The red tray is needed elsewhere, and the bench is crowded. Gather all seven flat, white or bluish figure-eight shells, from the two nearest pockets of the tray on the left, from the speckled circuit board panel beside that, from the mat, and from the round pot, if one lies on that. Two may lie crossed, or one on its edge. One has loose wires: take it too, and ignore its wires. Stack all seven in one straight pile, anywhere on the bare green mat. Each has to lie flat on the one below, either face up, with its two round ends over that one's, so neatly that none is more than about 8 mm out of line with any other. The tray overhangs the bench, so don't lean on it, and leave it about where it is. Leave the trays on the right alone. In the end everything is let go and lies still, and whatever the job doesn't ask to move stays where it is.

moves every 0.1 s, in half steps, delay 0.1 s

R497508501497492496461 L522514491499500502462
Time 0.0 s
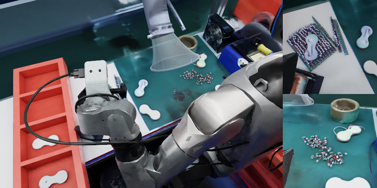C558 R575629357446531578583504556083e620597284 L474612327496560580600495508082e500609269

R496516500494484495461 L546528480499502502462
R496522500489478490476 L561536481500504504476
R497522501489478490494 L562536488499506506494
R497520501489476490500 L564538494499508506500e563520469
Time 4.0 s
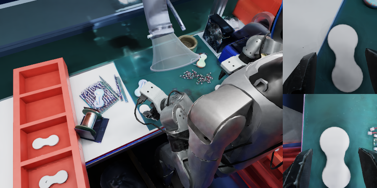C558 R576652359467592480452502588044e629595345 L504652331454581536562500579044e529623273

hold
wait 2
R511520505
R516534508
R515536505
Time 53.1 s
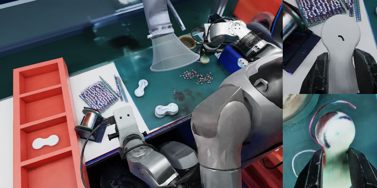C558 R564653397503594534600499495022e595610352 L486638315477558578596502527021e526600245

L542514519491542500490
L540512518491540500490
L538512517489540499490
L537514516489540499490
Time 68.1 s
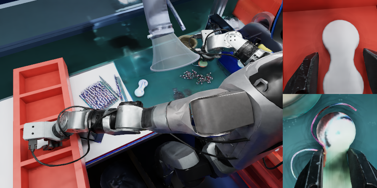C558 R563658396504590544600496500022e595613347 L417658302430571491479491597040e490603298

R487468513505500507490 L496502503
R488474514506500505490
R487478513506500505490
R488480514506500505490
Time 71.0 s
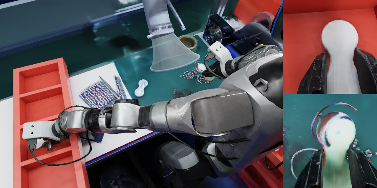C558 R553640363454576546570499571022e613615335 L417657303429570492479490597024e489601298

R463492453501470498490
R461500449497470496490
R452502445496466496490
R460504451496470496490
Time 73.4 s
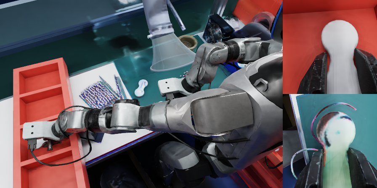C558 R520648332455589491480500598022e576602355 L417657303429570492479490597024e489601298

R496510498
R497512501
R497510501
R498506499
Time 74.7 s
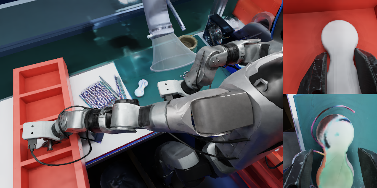C558 R520650332454589491481500598043e577603354 L417657303429570492479490597024e489601298

hold
R500486500
R500472500
R524460505496502503500
R546452516495506506500
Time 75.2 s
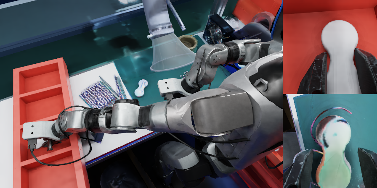C558 R520646332454588492482500598043e578603355 L417657303429570492479490597024e489601298

R543464513495504506500
R547472513496504509500
R556476517495506515500e585492518
R570476526494510517500e611488515
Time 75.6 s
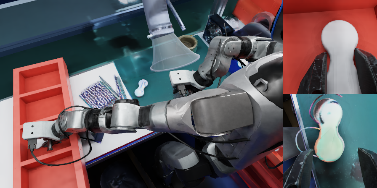C558 R531642337450586493488501599043e590602357 L417657303429570492479490597024e489601298

R564472521493508528500
R561474521494508535500
R553474524498504539500 L500492500
R539472524502500541500 L500484500
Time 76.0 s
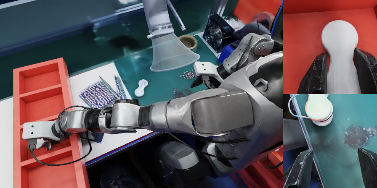C558 R546640342435576492496506600043e615598353 L417657302430571491479491597024e490602298

R530474521504498540500 L499472502
R530480520504496536500 L496458504
R513482513505494525500 L493464505
R515488514505494521500 L490460502499500506490
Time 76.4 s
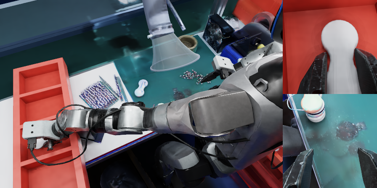C558 R551638345424564493495504600043e628592347 L418655302431572491479492598024e492606299

R519492512503496517500 L493464501496502504490
R528500512503498517500 L494464504494504504490
R521496511504498515500 L494466504494504504490
R518498509503498513500 L496472504494504504490
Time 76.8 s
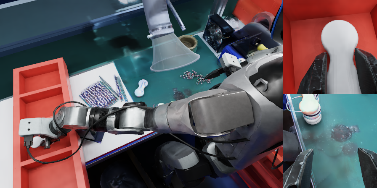C558 R554637347417555493494503600043e632589343 L418651302432572490481496598023e493607299

R517498506502498510500 L495474506496502504490
R518502504501498507500 L494474504496502504490
R518502504501498507500 L494476504496502504490
R518502504501498507500 L493474505496502504490
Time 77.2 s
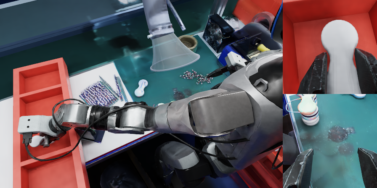C558 R556636349414551493493502600043e634588341 L419649302432572489482498598023e493607300

R516504504 L493476505
R513504502 L493480505
R510504498 L490480506501502507490
R509504496 L490482506502502505490
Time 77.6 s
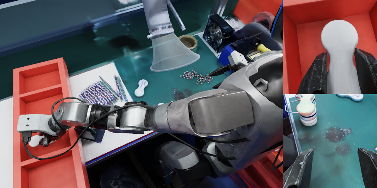C558 R557636350412548493493501600043e634588340 L419648302432572488482500598023e493607300

R509506496 L490484506
R506504496 L491486504
R506504496 L492486503
R506504496 L495490502
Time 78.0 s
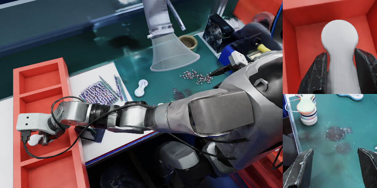C558 R558636349413549493493501600043e634588340 L419647302431572488483500599023e493607300

R504504497 L495492502
L496494503
hold
hold
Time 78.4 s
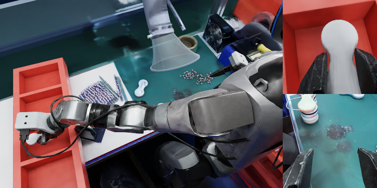C558 R558637349413549493493501600043e635587340 L418646303431571489483499599023e493607300

hold
L502488501498508504490
L504474502499518506490
L514460507499530511490
L529458519501540512490
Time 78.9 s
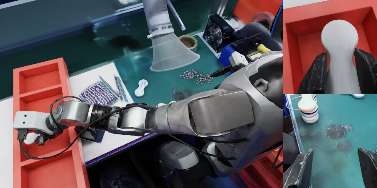C558 R558637349413549493493501600043e635587340 L418642301427568493491501600023e495609297

L543458530503546513490
L552458535504546513490
L564468541506546514490
L572472543507546513490
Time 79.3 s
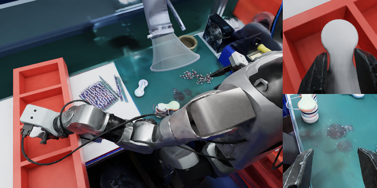C558 R558637349413549493493501600043e635587340 L428636306422561516522501598022e502616288

L577480543508544511490
L578482541509542509480
L559490530506530505480
L558492527504530504480
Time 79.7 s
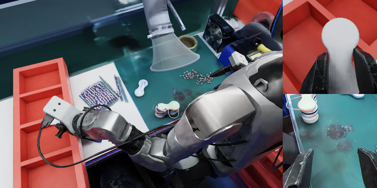C558 R558637349413549493493501600043e634587340 L439633312425556535542500591021e509620281

L567498527505532503490
L563500522505528503490
L563494527505528503490
L569498528504532502490
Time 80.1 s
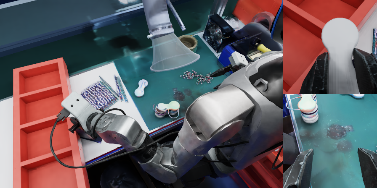C558 R558637349413549493493501600043e634587340 L451632318433554551561500580021e515621275

L562502520503528499490
L564502521503530499490
L569502523501534498490
L555504516501526498490
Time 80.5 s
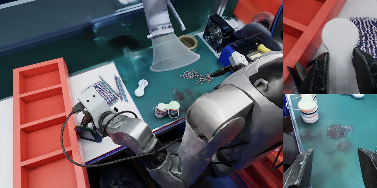C558 R558637349413549493493501600043e634587340 L461633322443554562574501567021e518620270

L555504516499528497490
L561504517497534496490
L570508517496542496490
L568506516496542496490
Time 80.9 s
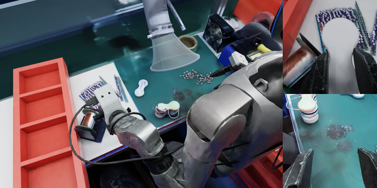C558 R558637349413549493493501600043e634587340 L473633327462556574589501546021e519618264

L564506512496542496490
L560506510496542496490
L555506507496542496490
L551508505496542496490
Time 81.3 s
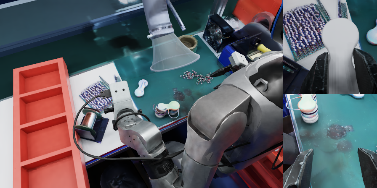C558 R558637349413549493493501600043e634587340 L485634331485558580598501518021e516613259

L547510501495540497490
L545510500495540497490
L541510498494540499490
L538510496494540499490
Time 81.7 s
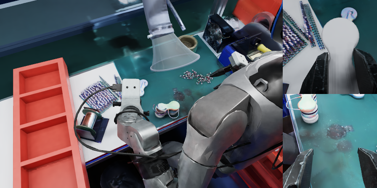C558 R558637349413549493493501600043e634587340 L495635333509561579599500488021e512609258

L536510496494538499490
L534510495494538499490
L533508496495540502490
L532508498495540502490
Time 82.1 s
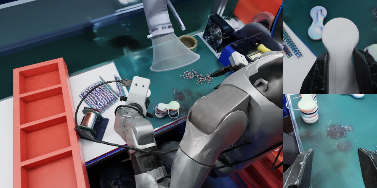C558 R558637349413549493493501600043e634587340 L502636333528563572593499464021e507607258

L530508499496540500490
L530508497496540500490
L530508497497540501490
L530508497497540501490
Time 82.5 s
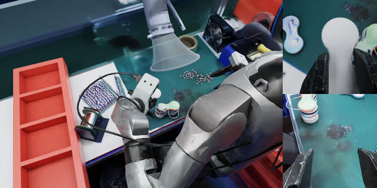C558 R558637349413549493493501600043e634587340 L510637334549565558577499436021e500605263

L528510498496540503490
L528510498496538503490
L528512498496538503490
L528512498496540500490
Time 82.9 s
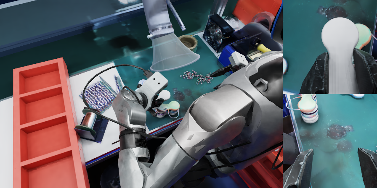C558 R558637349413549493493501600043e634587340 L517639334561567541556500417021e496604269

L524514496497540501490
L524514496497540501490
L519518498497540501490
L513520500497536501490
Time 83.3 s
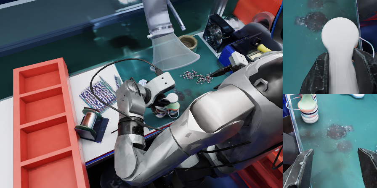C558 R558637349413549493493501600043e634587340 L521641333568570521530499405021e493605276

L507518499498524499490e487494530
L503516499498510499490e488490514
L501512503
L501508507503494495490
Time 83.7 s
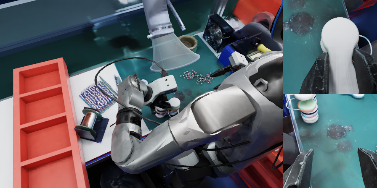C558 R558637349413549493493501600043e634587340 L523645332569571512520497402021e492604280

L496506512504494496490
L496502512504494496490
L495504511504494497490e496494503
L495504511504494497490e494492504
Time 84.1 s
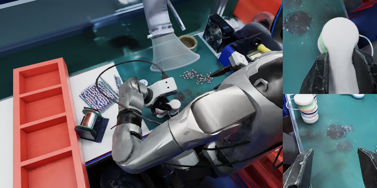C558 R558637349413549493493501600043e634587340 L523647332569571512520498402021e492604280

L496500512503492495490
L497500510503492495490
L496500507500492496490
L496500507499492497490
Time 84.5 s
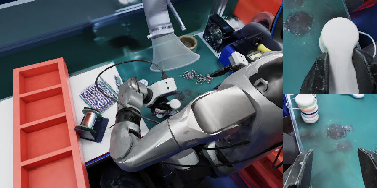C558 R558637349413549493493501600043e634587340 L523647332570570513519499402021e491603280

L496498507499492497490
L495498506499490497490
L495498506500492496490
L495498506500492496490
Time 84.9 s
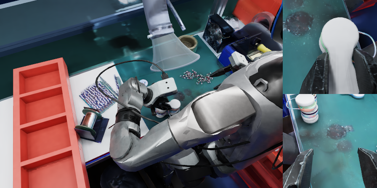C558 R558637349413549493493501600043e634587340 L523647332570570513520499402021e491604280

L496498507501494498490
L497500505
L498500504
hold
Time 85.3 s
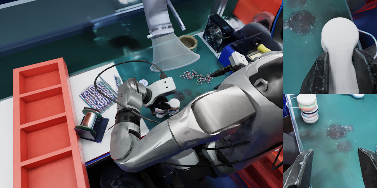C558 R558637349413549493493501600043e634587340 L522647333570570515522498403021e491604280

hold
hold
L499500502500500500524
L499500502500500500524
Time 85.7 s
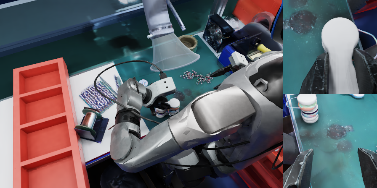C558 R558637349413549493493501600043e634587340 L522647333570570515523499403025e491604280

L500498500500500500518
hold
hold
hold
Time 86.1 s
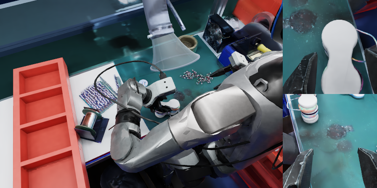C558 R558637349413549493493501600043e634587340 L522647333570570515523498403043e491603280

hold
L500484500
L500470500
L494462513500488496500
L487462522500476491500
L475474537501466489500
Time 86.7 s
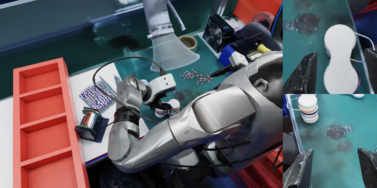C558 R558637349413549493493501600043e634587340 L521642335570569519528498404043e490602279

L467484544503460490500
L461494547501456494500
L460502545500456496500
L462508541499456497500
